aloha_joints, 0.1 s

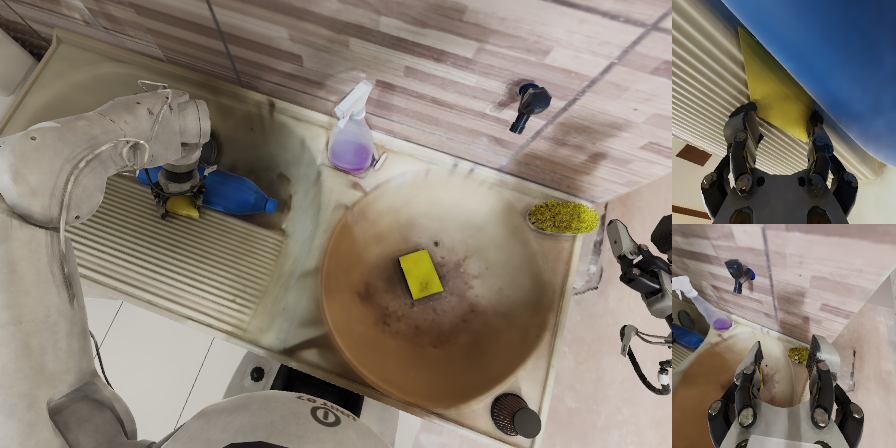R joints -69 47 73 -126 34 -9 -6, 468 -292 268, 86 40 -31, 42 -91 1, 63. L joints 156 61 -100 -67 -71 37 -62, 342 450 -99, -48 15 -87, 55 -72 -43, 64. Camera 231 25 705, 24 9 -97, 34 -94 0
[2.722, 1.061, -1.745, -1.172, -1.244, 0.652, -1.090, 0.53, -1.208, 0.818, 1.269, -2.198, 0.593, -0.161, -0.100, 0.52]

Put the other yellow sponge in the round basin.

[2.700, 1.065, -1.739, -1.174, -1.234, 0.652, -1.115, 0.47, -1.208, 0.818, 1.269, -2.198, 0.593, -0.161, -0.100, 0.52]
